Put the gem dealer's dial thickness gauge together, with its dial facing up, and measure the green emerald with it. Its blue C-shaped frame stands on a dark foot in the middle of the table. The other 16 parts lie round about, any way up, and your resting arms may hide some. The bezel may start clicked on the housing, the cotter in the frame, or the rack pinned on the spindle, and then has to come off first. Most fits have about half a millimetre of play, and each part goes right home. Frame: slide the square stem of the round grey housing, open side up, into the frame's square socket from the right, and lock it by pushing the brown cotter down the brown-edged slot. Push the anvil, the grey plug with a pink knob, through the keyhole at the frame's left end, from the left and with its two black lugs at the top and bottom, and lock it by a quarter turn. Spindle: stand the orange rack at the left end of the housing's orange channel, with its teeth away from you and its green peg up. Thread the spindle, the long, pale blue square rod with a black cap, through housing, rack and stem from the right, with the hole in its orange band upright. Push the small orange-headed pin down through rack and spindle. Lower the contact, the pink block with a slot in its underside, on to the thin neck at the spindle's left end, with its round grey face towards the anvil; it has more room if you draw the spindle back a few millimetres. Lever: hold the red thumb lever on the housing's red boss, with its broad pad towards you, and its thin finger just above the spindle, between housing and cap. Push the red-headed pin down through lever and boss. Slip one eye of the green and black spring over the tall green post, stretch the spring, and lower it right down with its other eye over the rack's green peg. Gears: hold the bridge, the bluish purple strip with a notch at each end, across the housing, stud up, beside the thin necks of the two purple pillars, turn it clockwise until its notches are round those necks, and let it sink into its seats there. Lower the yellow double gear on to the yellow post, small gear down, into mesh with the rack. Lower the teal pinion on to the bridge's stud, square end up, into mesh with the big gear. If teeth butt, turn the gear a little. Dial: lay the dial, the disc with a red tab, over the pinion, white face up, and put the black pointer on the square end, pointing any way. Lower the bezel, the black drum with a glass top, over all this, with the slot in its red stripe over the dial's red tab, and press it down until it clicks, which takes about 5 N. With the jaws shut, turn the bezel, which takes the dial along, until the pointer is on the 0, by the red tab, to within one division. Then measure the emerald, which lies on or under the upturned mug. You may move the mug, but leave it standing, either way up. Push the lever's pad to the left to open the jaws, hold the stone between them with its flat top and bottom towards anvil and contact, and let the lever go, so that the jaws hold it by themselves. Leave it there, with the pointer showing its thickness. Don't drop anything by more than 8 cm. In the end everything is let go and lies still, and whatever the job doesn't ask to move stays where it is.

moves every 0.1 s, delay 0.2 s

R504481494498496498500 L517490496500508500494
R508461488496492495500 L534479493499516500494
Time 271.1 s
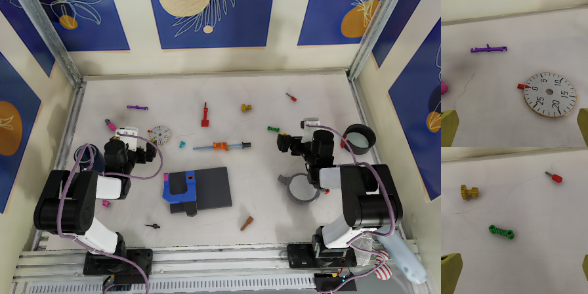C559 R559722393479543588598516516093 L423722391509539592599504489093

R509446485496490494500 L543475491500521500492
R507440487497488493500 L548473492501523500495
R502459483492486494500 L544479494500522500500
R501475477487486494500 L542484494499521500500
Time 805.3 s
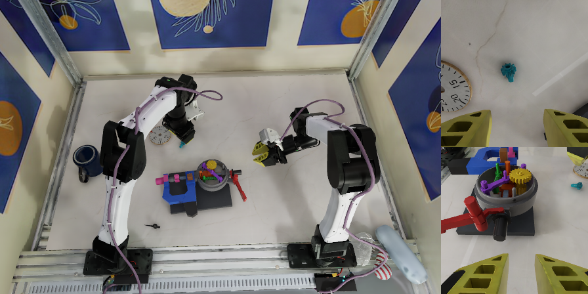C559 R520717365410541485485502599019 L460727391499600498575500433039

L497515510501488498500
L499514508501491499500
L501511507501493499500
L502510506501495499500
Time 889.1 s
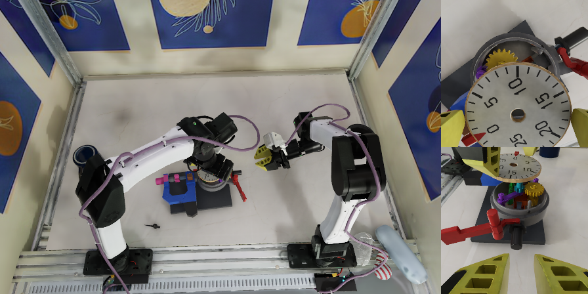C559 R521713359408536485484500599018 L487711352509599513589498455083

L502499508505499501490
L502499505504499500490
L502500503
hold
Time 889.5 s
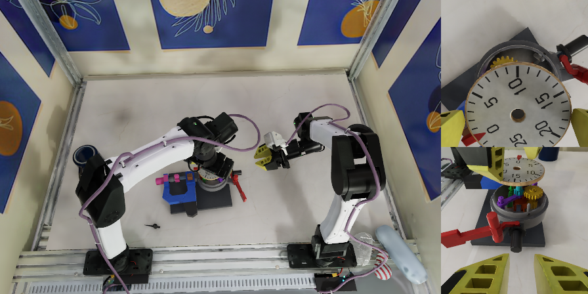C559 R521713359407534485484501599018 L487711354509598517590500456083

hold
hold
hold
hold
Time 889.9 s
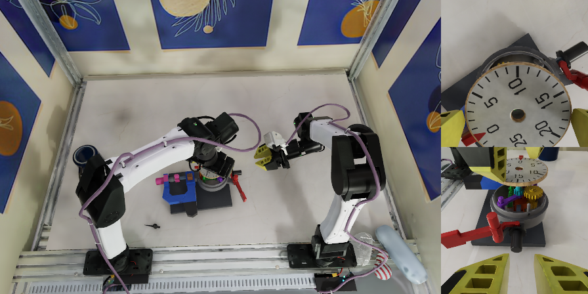C559 R521713359407534485485501599018 L488711355509598520590501456083

hold
hold
hold
hold
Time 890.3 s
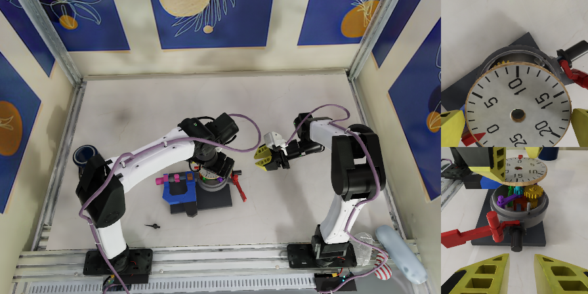C559 R521713359407534485485502599018 L488711355509598519590501456083

L501501500
L502502501
L502504501
L502505501
L501507500
L501508500
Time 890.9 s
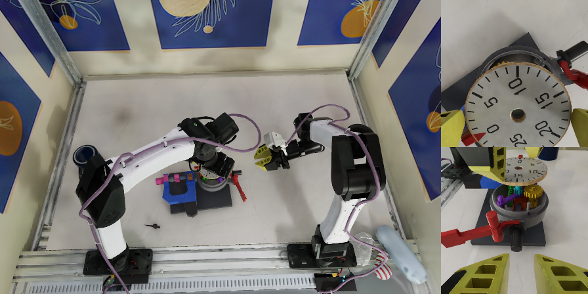C559 R521713359407535485485501599018 L488711355509598520590501456083

L501506500
L502504500
L502502501
L501502501
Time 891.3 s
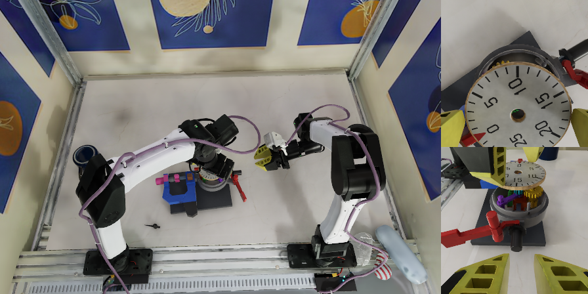C559 R521713359407535485485501599018 L488713354509598519590501456083

L501502501
L501502500
L501502500
L500502500
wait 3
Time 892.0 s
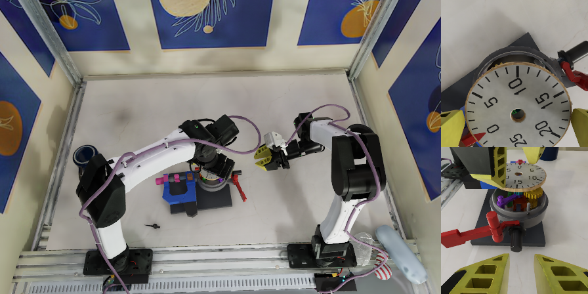C559 R521713359407535486485501599018 L488713355509598520590501456083

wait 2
L501501500
L501502501
L501503501
L501504500
L500504500
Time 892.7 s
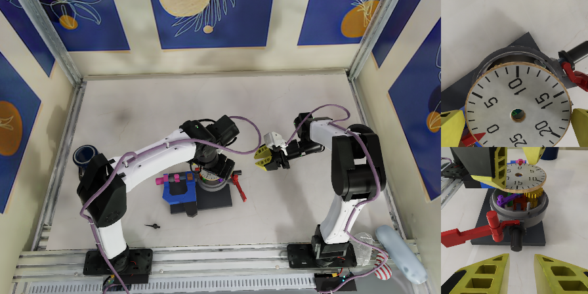C559 R521713359407535486485501599018 L488714355509598519590501456083

L500504500
L500503500
L500503500
hold
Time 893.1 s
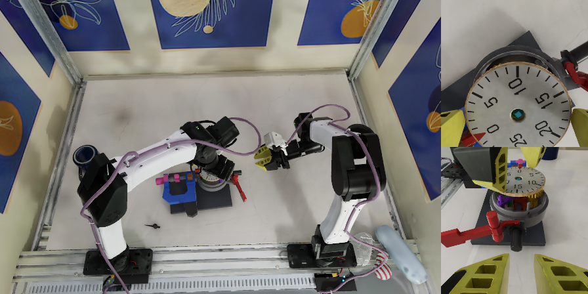C559 R521713359407535486485501599018 L488715355508598519590501456083

hold
L501498501
L501498501
hold
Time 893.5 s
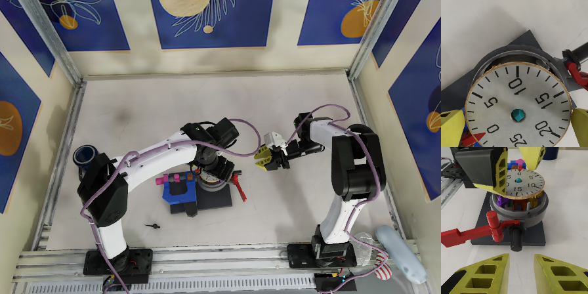C559 R521713359407535486485501599018 L488716355508598519590501456083

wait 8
L501499500
L501500501
L501501501
L501502501
L501503501
L500505500
L500505500
L499505499
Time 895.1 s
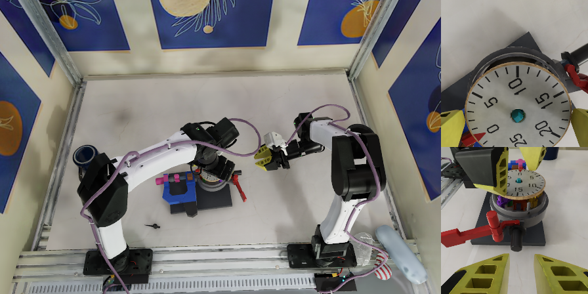C559 R521713359407535486485501599018 L488716355509598519590501456083

L498505498
L498505498
L498505498
L498505498
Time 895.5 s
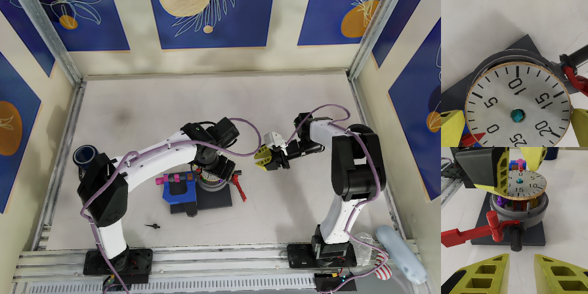C559 R521713359407535486485501599018 L489716355509598520590500456083

L498504498
L498503499
L499502499
hold
hold
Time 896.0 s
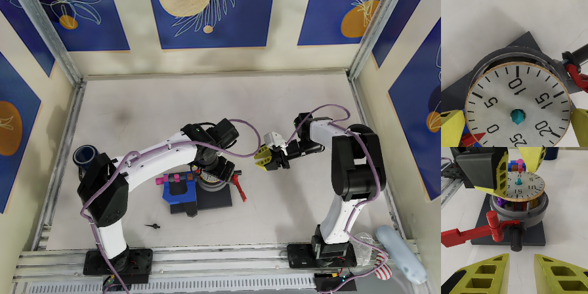C559 R521713359407535486485501599018 L488717355509598519590501456083

hold
hold
L500500500499500500508
hold
hold
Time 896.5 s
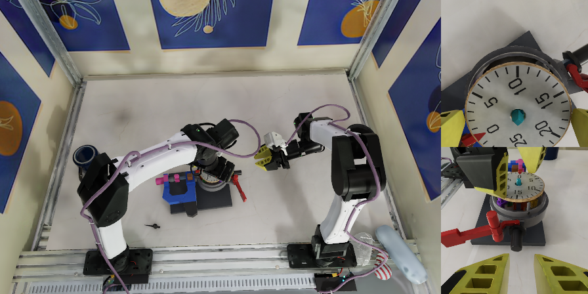C559 R521713359407535486485501599018 L488717355509598519590501456083

hold
hold
L499500499499500501514
L498500498499500502507
L496494497499500503506
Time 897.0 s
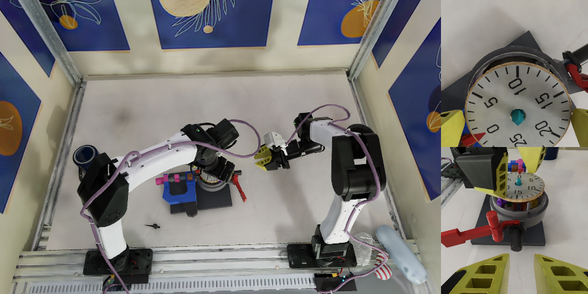C559 R521713359407535486485501599018 L488717355509598519590500456085

L495487497499500503500
L498474501500500501500
L502465504502500499500
L501473503
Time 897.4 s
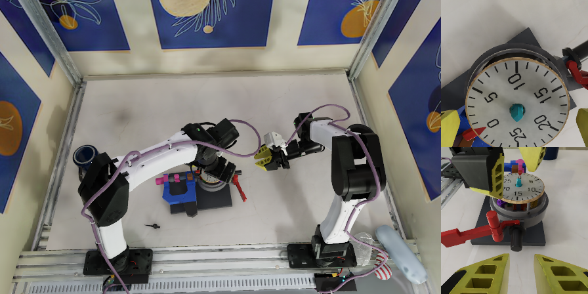C559 R521713359407535486485501599018 L488716354508598518590500456091

L498485500
L494495497
L495495498
L497495499
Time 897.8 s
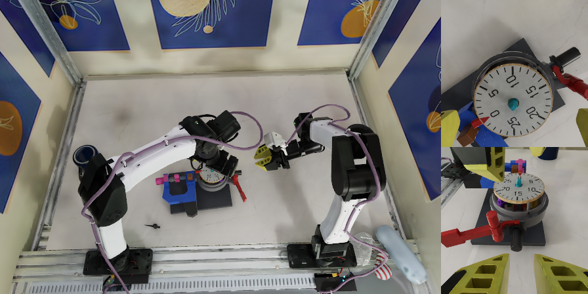C559 R521713359407535486485501599018 L490710355510598520590499456091

L498495500
L499495500
L499495501
L499497501
